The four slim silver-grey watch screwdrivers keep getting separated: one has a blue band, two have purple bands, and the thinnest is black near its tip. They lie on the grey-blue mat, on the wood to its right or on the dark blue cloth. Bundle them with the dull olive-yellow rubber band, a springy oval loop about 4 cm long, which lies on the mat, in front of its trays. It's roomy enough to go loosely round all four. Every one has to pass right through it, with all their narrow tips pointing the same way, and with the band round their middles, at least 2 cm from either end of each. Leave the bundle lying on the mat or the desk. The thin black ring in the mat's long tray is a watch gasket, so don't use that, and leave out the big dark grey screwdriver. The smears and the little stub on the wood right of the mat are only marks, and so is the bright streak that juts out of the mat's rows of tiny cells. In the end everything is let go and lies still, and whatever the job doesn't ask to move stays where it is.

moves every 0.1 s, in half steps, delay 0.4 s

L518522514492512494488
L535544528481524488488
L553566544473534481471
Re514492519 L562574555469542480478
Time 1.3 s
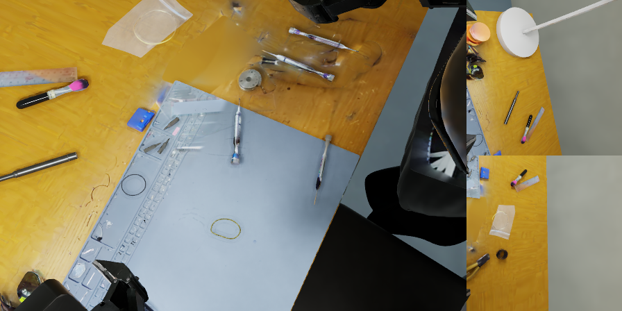C570 R522678374430559539547498588108e628671321 L460679278442559556570501571108e541672197

R504534499495500488487e504496531 L561582550464544478466e324464485
R513568502489498475487 L562590549458546476477e314454513
R512592495482498468470 L568600552452550479476e320454550
R510604494481498466478 L565602552450552483487e342454584
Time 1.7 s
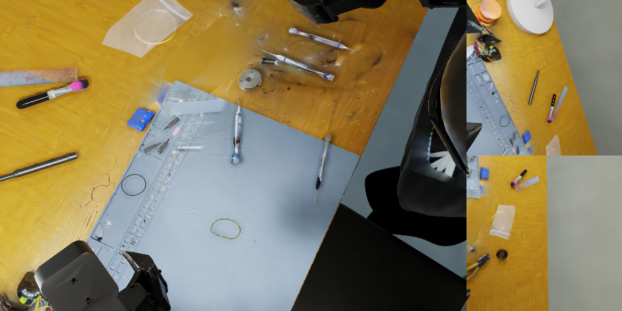C570 R522678373429559539547499588108e627671322 L469689284459571557582502557086e530671198

R509612492479496465466e481492578 L559594552452548491492
R516616497478496460477e484484597 L561584553456546499500
R518616500480498459466 L565582555456548499500e425456647
R516614500480496459477 L562582552457548500500e442446661
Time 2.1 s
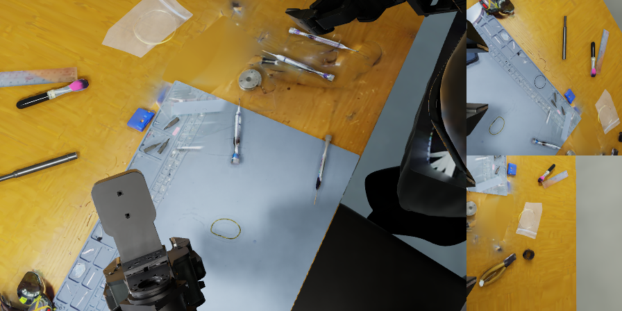C570 R525696372443577531546499589079e623671330 L484708296490591541597499525051e500664205

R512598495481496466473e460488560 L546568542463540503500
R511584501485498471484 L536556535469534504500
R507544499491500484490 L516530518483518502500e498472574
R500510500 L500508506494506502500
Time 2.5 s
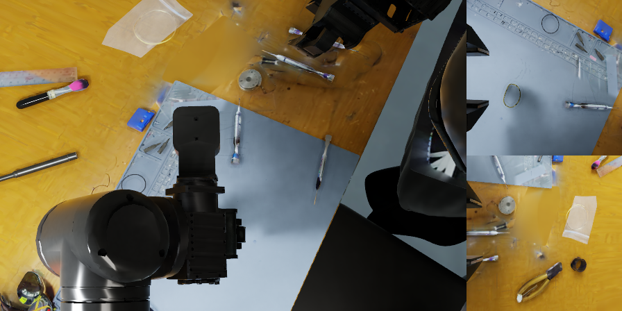C570 R528717371464591519544499590047e618670342 L497723305502599516600499497049e485658227

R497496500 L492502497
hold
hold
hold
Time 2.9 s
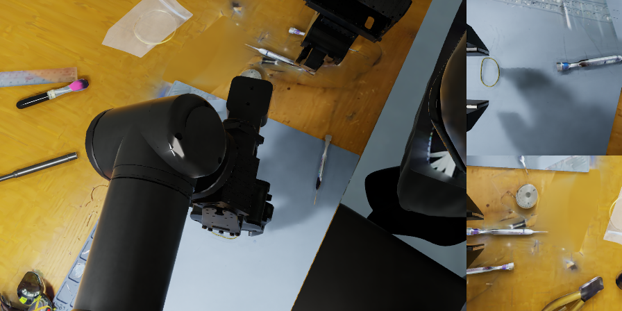C570 R530731370479597510542500591026e612669349 L504732311503600499598497479049e483652249

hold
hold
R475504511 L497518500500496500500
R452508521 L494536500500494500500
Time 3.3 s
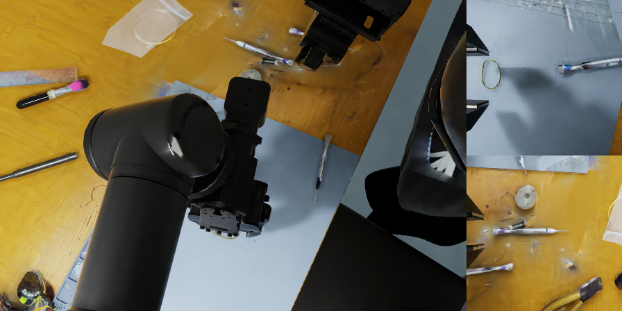C570 R530730370479597510542500591026e611669349 L503732310502600499598498479049e482651249

R430514530e447480552 L497536497
R420518531e440474559 L502528496499496499500e490484506
R453526526 L504520499e484478509
R480530510 L492516497
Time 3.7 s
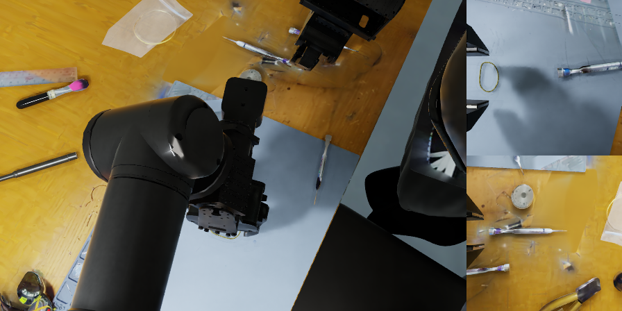C570 R526732372480597510543500590026e607668352 L502735311502600500598498481049e482651249

R501528501 L497510497
R503520500e509486522
R501508501501498499474e510482526 L500502500500502500472e487478509
R505504503501498499474 L500502500500502500472e484474512
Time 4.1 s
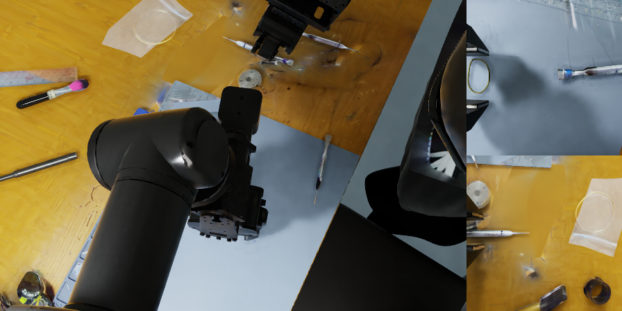C570 R515737376479597509543501590026e600665360 L502740310503600499598497483049e481649250

R501500501500500500484 L499504496499502501479
R500500500500500500493 L500500500500500500493
R500500500500500500493 L500500500500500500493
R500500500500500500493 L501502499500500500493
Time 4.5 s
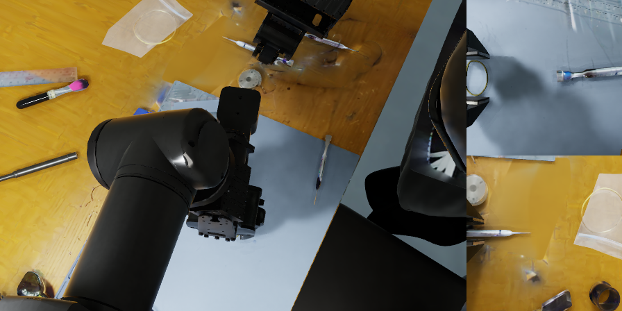C570 R516739376479597510542500591007e601663362 L501739311502600500599498483028e480648251

hold
hold
L503478500501500499490
L503458500503502497490
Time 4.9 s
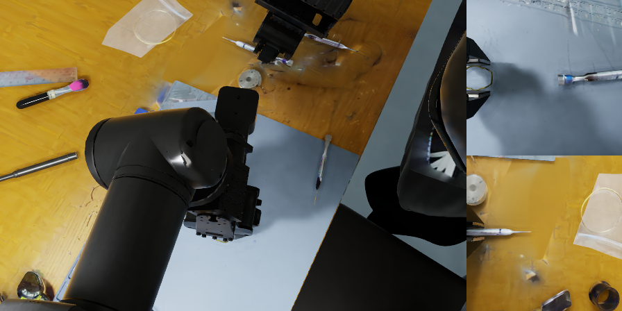C570 R516739376479597510542500591007e601663362 L501739311502600499599498483028e479648249

R501480499 L502458506525510489490
R500460497500498500493 L502468509544516483490e446466403
R496460466500470503493e509472537 L507478499552522478490e449462377
R500474433500446503493e511456554 L513486497554526476490
R509488420504432499493 L513492491551524476490
R507496414504428499493 L516496491548522476490
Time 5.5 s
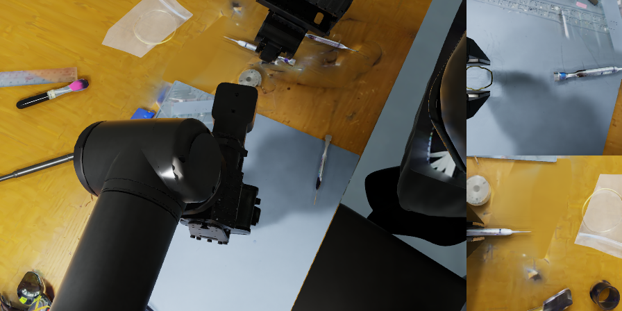C570 R517736376480597510542500591007e601662364 L501733312509598515597494478028e475645239

R505496410503426500493 L518502490548522476490
R507496411503426500493 L512508489548522476490
R507498411501426501493e462452542 L508512488547520474490
R508498413501426501493e454454535 L504514489548518476490e546560489
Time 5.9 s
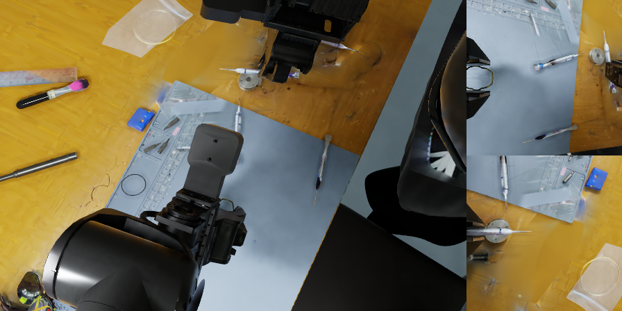C570 R517733363477597501506501600007e602656371 L502730314527585546591492460028e470641219

R509500417503428500493 L503520492544516480490e553572515
R506500417503430500493 L504522496539514481490
R500510436501452499493 L501530499522508489490
R494520460500474500493 L496540498504500496490
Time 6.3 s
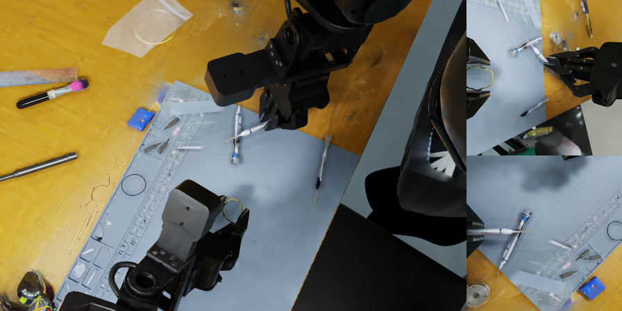C570 R519733342479597488450500587007e595648379 L505729314552552567580496441028e476646210

R495516486500492500493 L499522501
R500508494 L501506501
R499502499
hold
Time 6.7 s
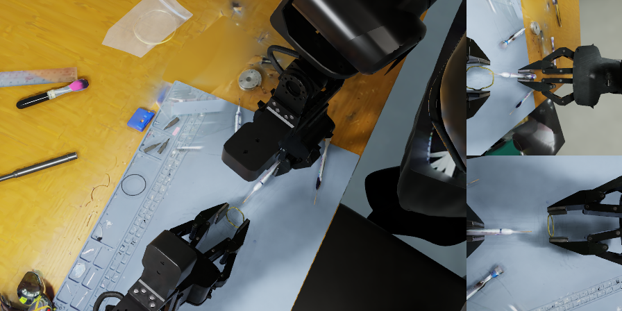C570 R519735329485597482423500564007e587643381 L505734313561535571576500435028e484657215

L503498503
L503498503
hold
hold
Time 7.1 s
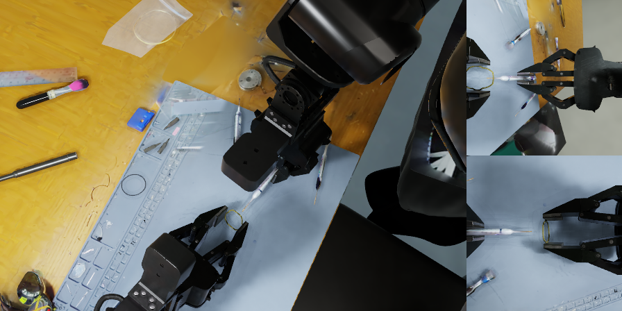C570 R519736329485597482423500564007e584644380 L505734313560535572576500435028e485658216

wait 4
R490500485
R478500469
R470500457
R470500460
R474502464
R478504469
R480506472
R479506473
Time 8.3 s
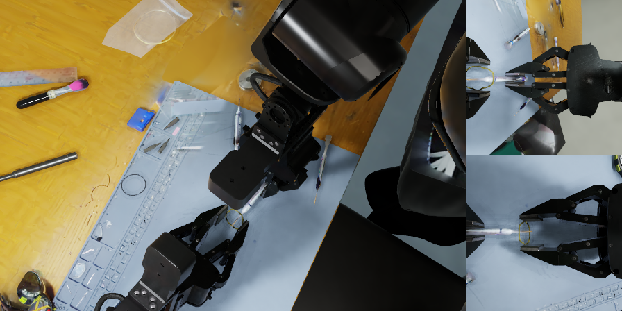C570 R515736322485597482423500564007e579647376 L505734313560535572576500435028e485658216

R487502482500500500514
R495500494500500500511
R500500500500500500509
hold
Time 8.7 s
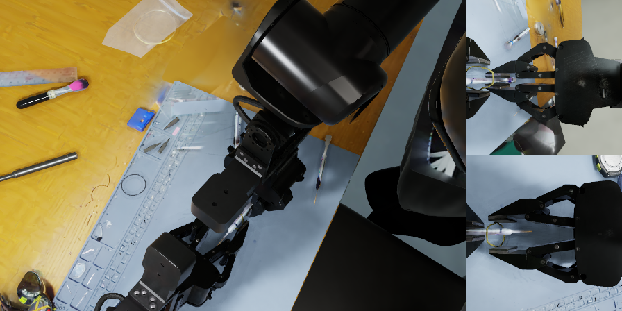C570 R511737317485597482423500564007e575650372 L505734313560535572576500435028e485658216

hold
hold
R505478509500502500500
R512454516500506500500
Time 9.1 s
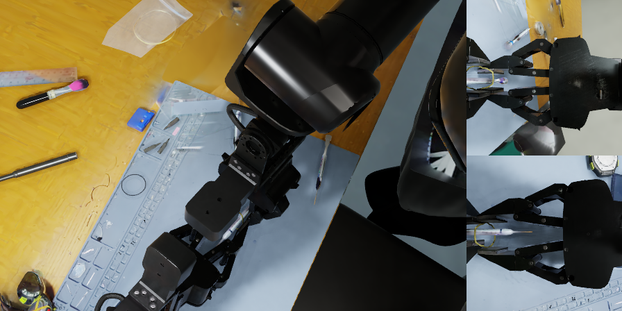C570 R510737315485597482423500564017e573650371 L505734313560535572576500435028e485658216

R504458526499534501505
R498474528496562498505
R501492523492578497507
R497498518489582496500e550572421
R500504524489584496500
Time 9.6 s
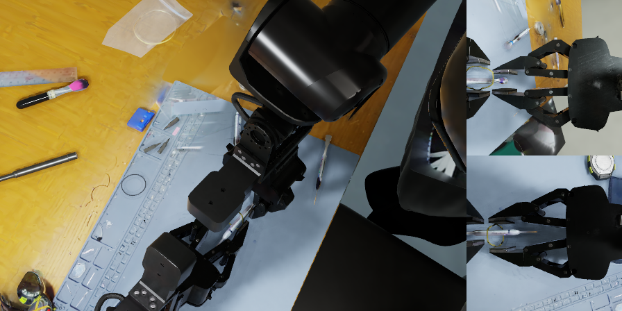C570 R510730319483597485430499571018e577653369 L505734313560535572576500435028e485658216

R498504531489590496500
R503506527487594498500
R507510523486592496500e557534428
R506510522486586499500e556516461
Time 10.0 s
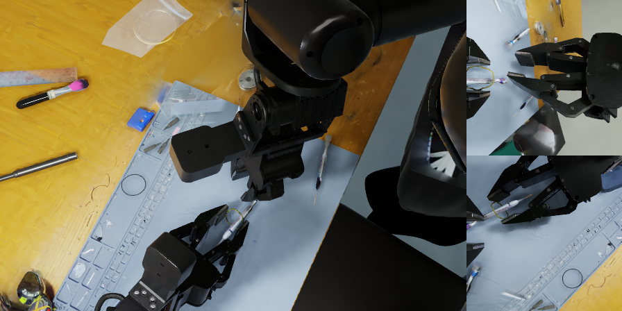C570 R508729324477597492474502597024e587666356 L505734313560535572576500435028e485658216

R505508530494580500500
R504504523494580502500
R500500518493582504500
R500502521494582505500e528506441
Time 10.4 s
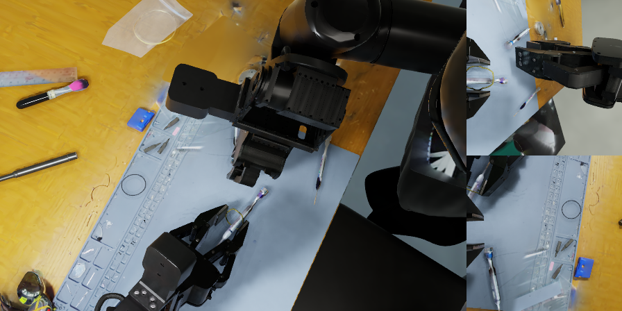C570 R507729330474597501538509592024e596674339 L505734313560535572576500435028e485658216

R499500520494580505500e517504447
R500502521497576505500
R496500517495578507500
R498500515497568505500
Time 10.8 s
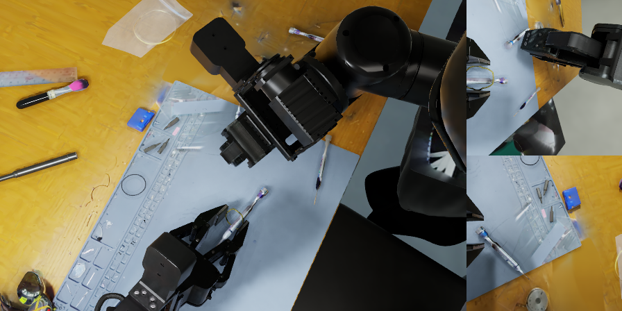C570 R506729337476596512583514554024e602676325 L505734313560535572576500435028e485658216

R499502511498554504500e486500499
R497502503500526503500e492502512
hold
hold
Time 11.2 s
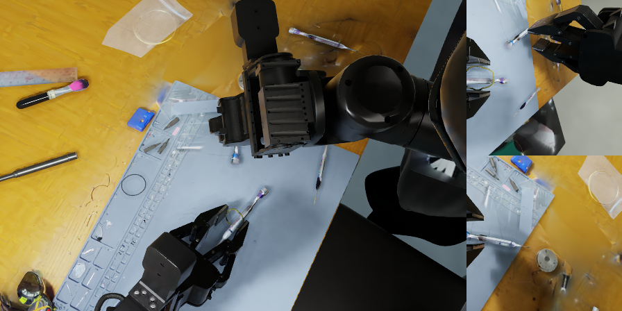C570 R506729343482596523598518503024e602677316 L505734313560535572576500435028e485658216

hold
hold
hold
hold
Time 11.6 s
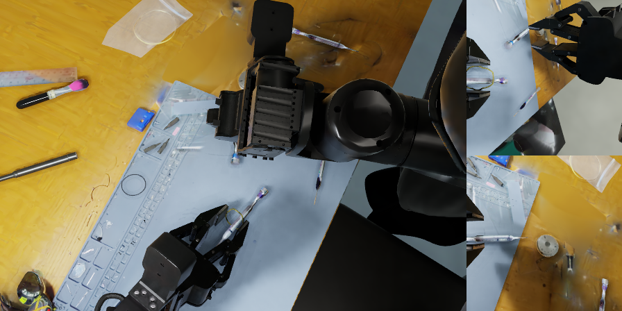C570 R505729343483596524598519492024e600677315 L505734313560535572576500435028e485658216

R501520501499500490500
R504538502498498483500
R500538500498498483500e473500532
R499528501499500487500e478500541
R497518503501498492500
R497514500
R500508500500500497475
R500504497500500497475e496498535
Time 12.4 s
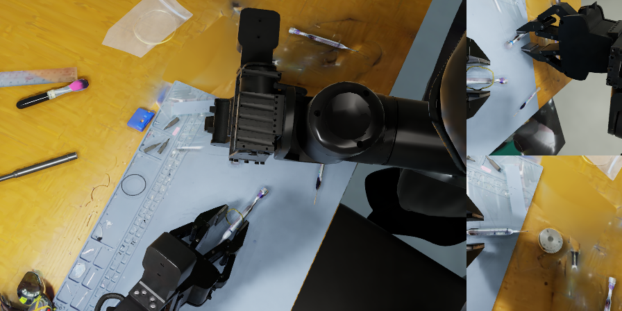C570 R506736343493597523599509492024e597677318 L505734313560535572576500435028e485658216

R500502497500500500484e498498537
R500500503501498499492
R499500499500500500492
R499500499500500500492
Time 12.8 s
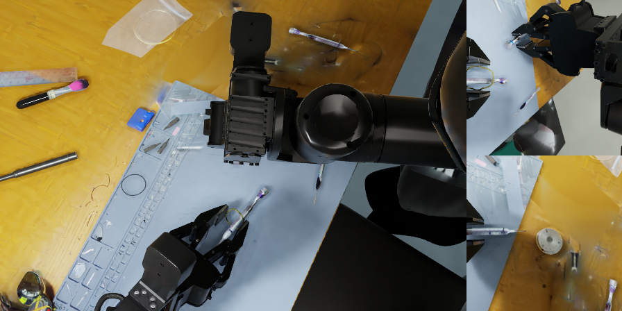C570 R506738344496597523599506492012e595677322 L505734313560535572576500435028e485658216

R501502499
hold
hold
R501480499501494507492
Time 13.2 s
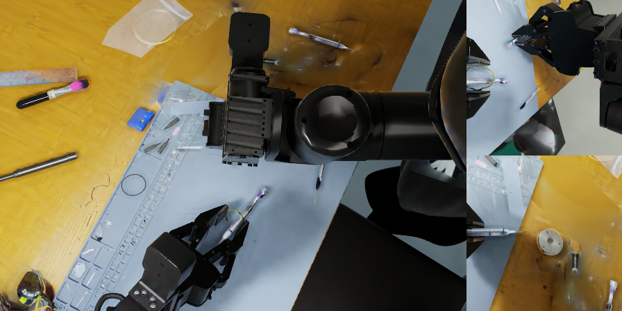C570 R506738344496597524600506492009e594676326 L505734313560535572576500435028e485658216

R500460497501490513492
R505464493499462511492
R509480489498438504492e544482589
R517492495501428499492e533474604
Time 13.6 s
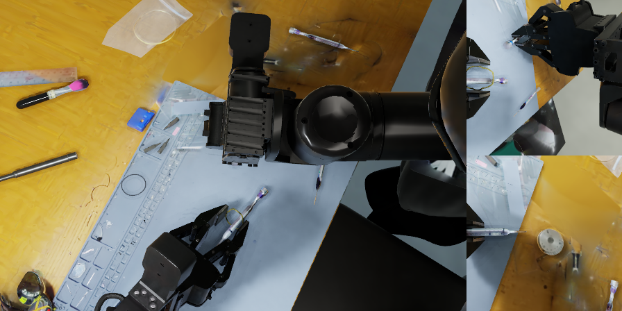C570 R506737344494597524599508494009e596676328 L505734313560535572576500435028e485658216

R510492496504426499492
R509492495503426497492
R509492495504426496492
R507492496506426498492
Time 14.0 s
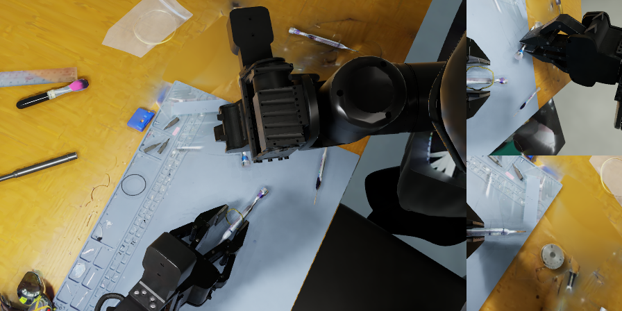C570 R507733341484597518596512524009e603674337 L505734313560535572576500435028e485658216

R509494495504426499492
R510496496504426499492
R509496498506426498492
R509496498507426499492
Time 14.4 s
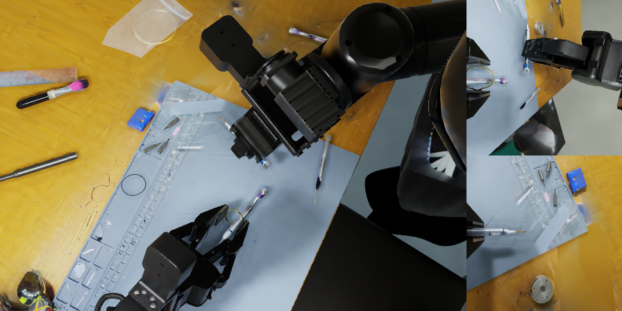C570 R510733337478597507566509575009e603667356 L505734313560535572576500435028e485658216

R509496498507426499492
R510496496507426499492e460468533
R506494495507426502492e458462534
R507492493507426502492
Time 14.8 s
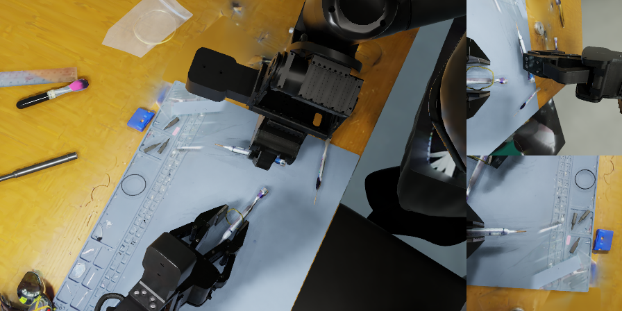C570 R513733334478598497517507598009e597660367 L505734313560535572576500435028e485658216

R510492494508426503492
R509494492507428505492
R512496492505430503492
R506504492507448502492
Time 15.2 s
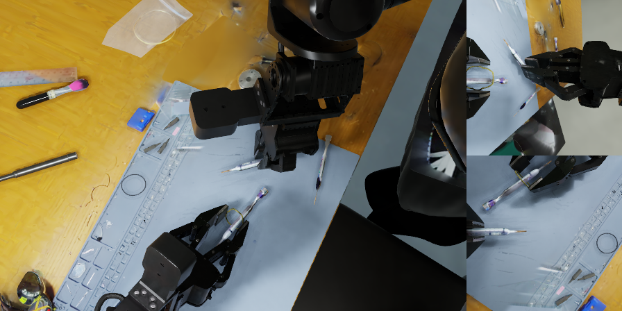C570 R516733332482598490471505596009e590653373 L505734313560535572576500435028e485658216

R499512493506466500492
R496510490501484501492
R497502500
hold
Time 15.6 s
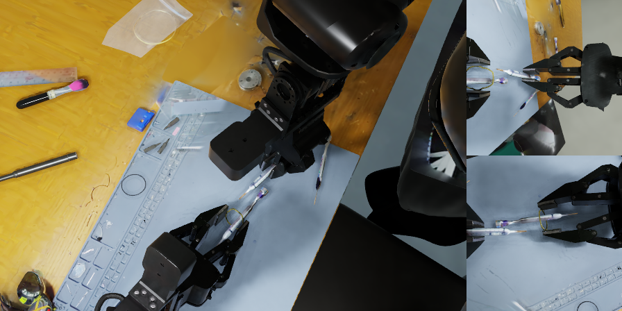C570 R519733330486598485428500569009e582642381 L505734313560535572576500435028e485658216

hold
hold
hold
hold
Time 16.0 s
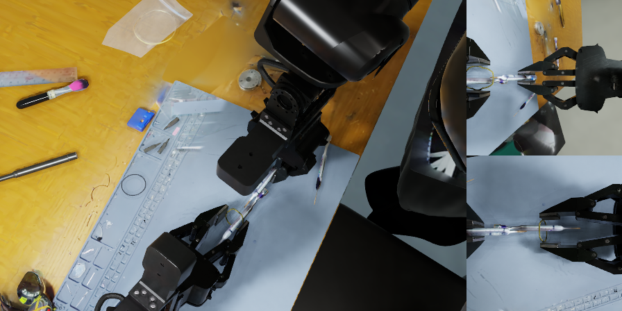C570 R519734329487598485423500564009e579640381 L505734313560535572576500435028e485658216

hold
R488500487
R478500472
R468500461
R467502460
R471504464
R475504469
R477504475
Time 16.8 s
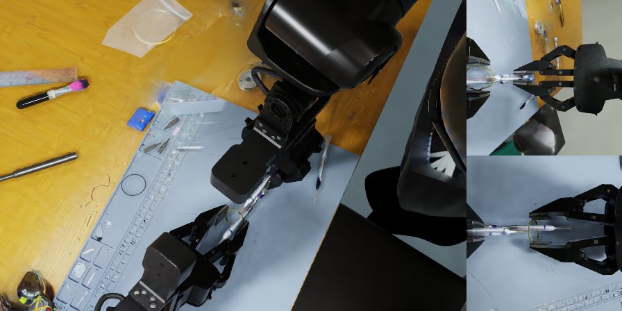C570 R516734325487598485423499563009e576642379 L505734313560535572576500435028e485658216

R477504475
R487502485499500499514
R495500494499500499510
R499500501500502500508
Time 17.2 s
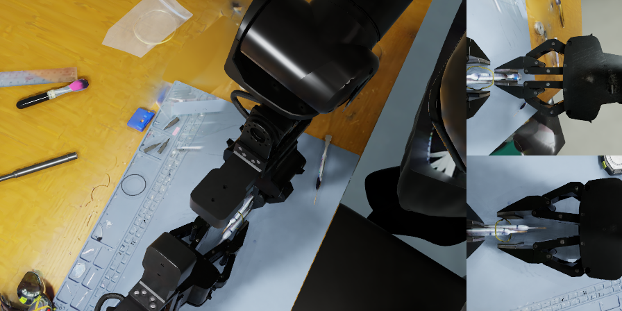C570 R510735319487598485423499563009e570644375 L505734313560535572576500435028e485658216

R499500499
hold
hold
hold
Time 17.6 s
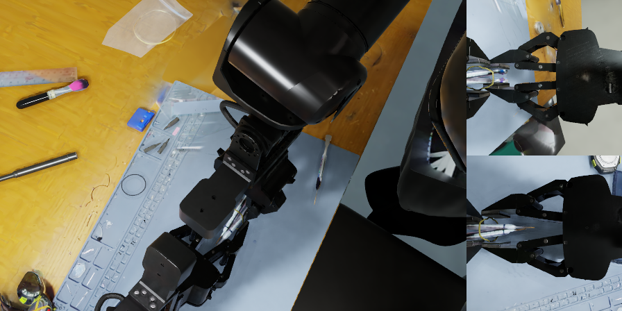C570 R509735317487598485423500563017e568645373 L505734313560535572576500435028e485658216

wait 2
R507478507500498500500
R512456516
R521458551500468500500
R531474580499438501500
R541494613505424503506
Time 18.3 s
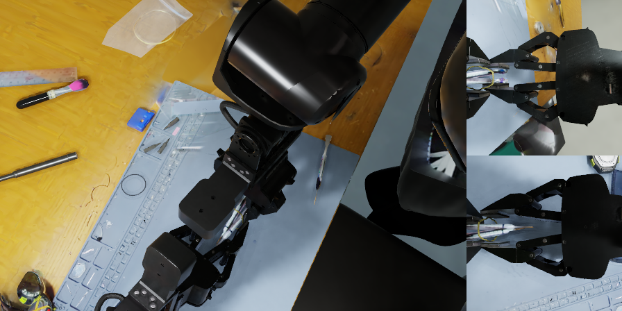C570 R510734317487598484423500563018e569642375 L505734313560535572576500435028e485658216

R544502613506422500506
R546506612504422499506
R543506615503424500500
R544506613503424500500
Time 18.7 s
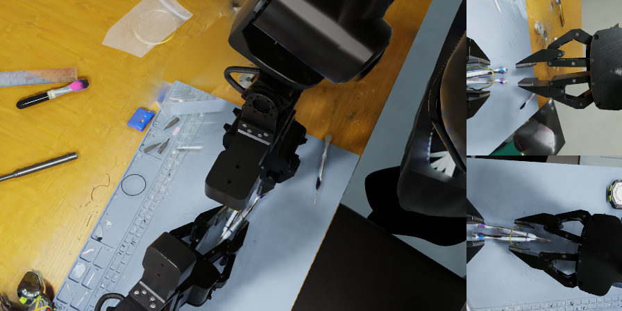C570 R515728328493597478405500531019e571629384 L505734313560535572576500435028e485658216

R543506612503424500500e512484508
R542506610501424499500e497494500
R539506607501426499500
R538504603501424499500
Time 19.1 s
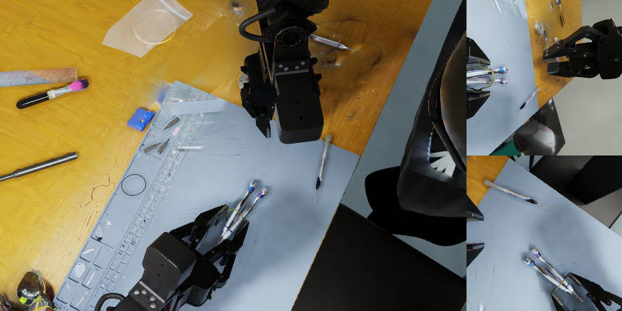C570 R524729348505597478404499474024e575617390 L505734313560535572576500435028e485658216

R538502603501422499500
R531502590503436497500
R525502571503450497500
R513500536501472499500
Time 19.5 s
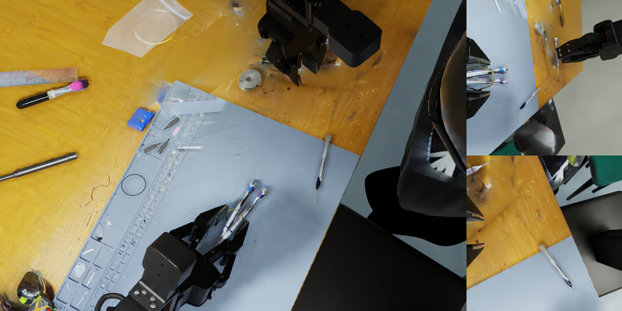C570 R531730367515597482428499431024e574615389 L505734313560535572576500435028e485658216

R506498513501492499500
hold
hold
hold
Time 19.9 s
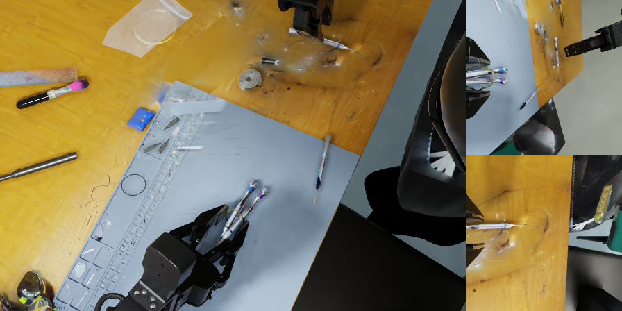C570 R537730382521597491463500407024e567614387 L505734313560535572576500435028e485658216

R504520502
R501538501
R503542500500498500500
R504532499
R503522500
R503518500
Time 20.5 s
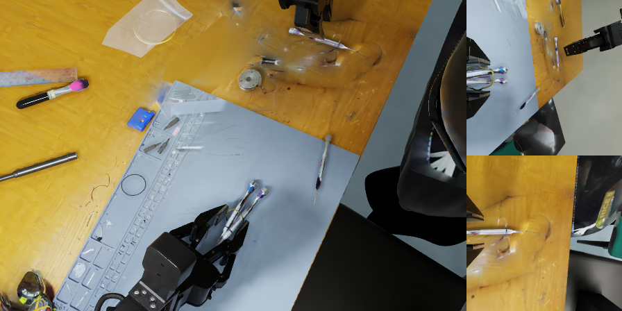C570 R537732384521597492465500407024e566615386 L505734313560535572576500435028e485658216

R501512501500500500475
R503506500500500500475
R501502501500500500485
R501502501500500500494
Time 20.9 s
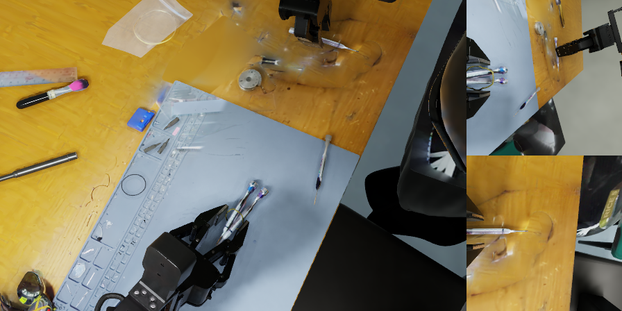C570 R537738384521597492465500406024e564619385 L505734313560535572576500435028e485658216

R501502501501500499494
R501502501501500499494
R500500500
R501500499
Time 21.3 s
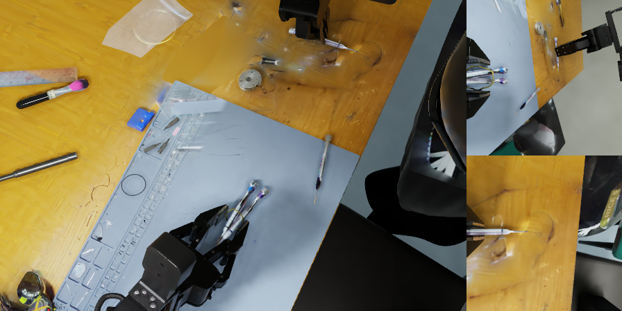C570 R537739384521597492465499406006e564619384 L505734313560535572576500435028e485658216

hold
R500480494500506500494
R498458489500512500494
R484460461499540501494
R471476435500568503494
R475490421500578503494
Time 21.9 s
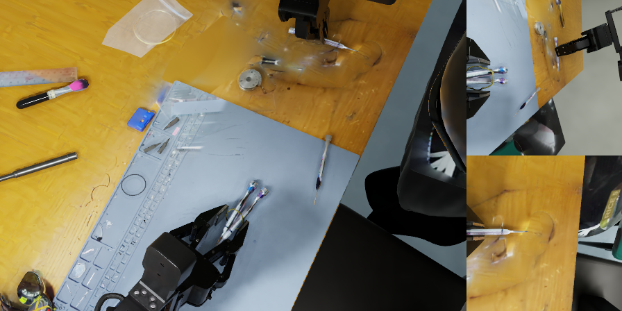C570 R537739383522597492465500406006e564619385 L505734313560535572576500435028e485658216

R481494415499580501494
R480494411497580503494
R480494411497578503494
R480492411499578501494e548530503
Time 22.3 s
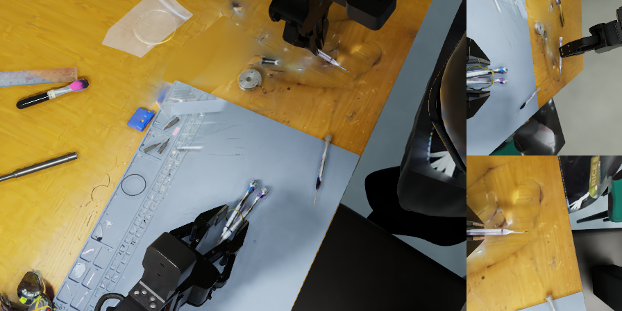C570 R533733373516598486429501429006e573617389 L505734313560535572576500435028e485658216

R479492409499578501494e534540496
R477492405497578500494
R477492408497578500494
R474490408499576501494
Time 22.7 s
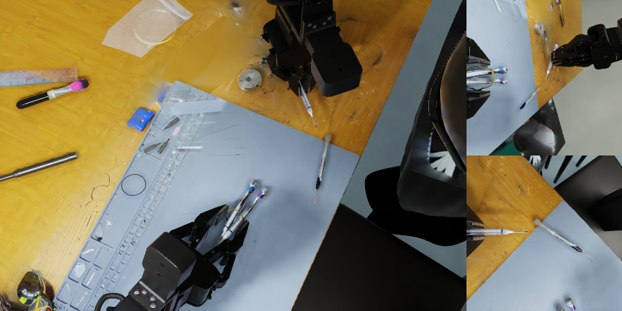C570 R529733356504598481402500481006e583620391 L505734313560535572576500435028e485658216

R476492406497574500494
R477498419496554501494
R478504436496536501494e497578452
R486504467497518500494
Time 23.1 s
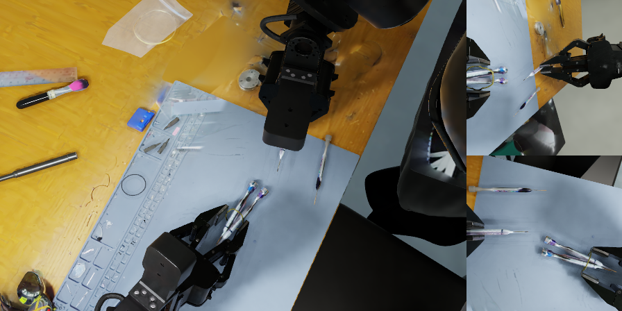C570 R524733342494598483405500532006e585629388 L505734313560535572576500435028e485658216

R495500483496506501494
R497498500
R496498501
R494496500
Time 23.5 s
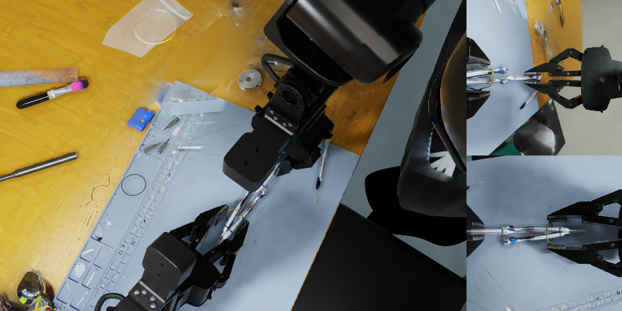C570 R520733328488598485423500563006e583643381 L505734313560535572576500435028e485658216

R496496501
R497498500
hold
hold
